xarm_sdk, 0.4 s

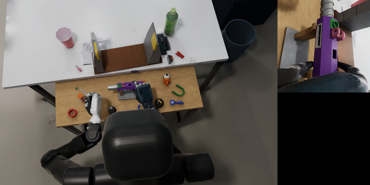R 442 -15 62, 61 56 -56, 67 3 75, 40, tips -20 92 158, -25 153 172, -25 101 110, -42 106 103, -57 111 98. L 396 219 122, 69 61 -40, 70 -69 17, 14, tips 7 97 163, 3 128 176, 26 102 112, 42 102 104, 58 110 101. Camera 7 -12 1219, 32 -2 -95, -11 -99 -1
right.set_servo_cartesian([442.4, -15.3, 62.0, 127.1, -20.8, 117.9])
right.set_gripper_position(458)
right.move_thumb(-19.6, 91.7, 157.8)
right.move_index(-25.0, 152.7, 172.3)
right.move_middle(-24.8, 100.7, 109.6)
right.move_ring(-41.7, 105.6, 103.0)
right.move_little(-57.2, 111.3, 97.9)
left.set_servo_cartesian([395.9, 218.7, 122.1, 156.8, -64.5, 66.8])
left.set_gripper_position(158)
left.move_thumb(6.6, 96.7, 163.4)
left.move_index(3.3, 128.1, 176.1)
left.move_middle(25.9, 101.9, 112.1)
left.move_ring(42.1, 102.5, 103.6)
left.move_little(57.8, 109.6, 101.0)

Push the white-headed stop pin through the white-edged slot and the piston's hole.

right.set_servo_cartesian([441.0, -14.3, 60.0, 127.6, -20.7, 118.0])
right.set_gripper_position(0)
right.move_thumb(-19.6, 91.5, 157.9)
right.move_index(-25.0, 152.3, 172.3)
left.set_servo_cartesian([342.7, 164.2, 112.2, 148.9, -56.4, 55.9])
left.set_gripper_position(0)
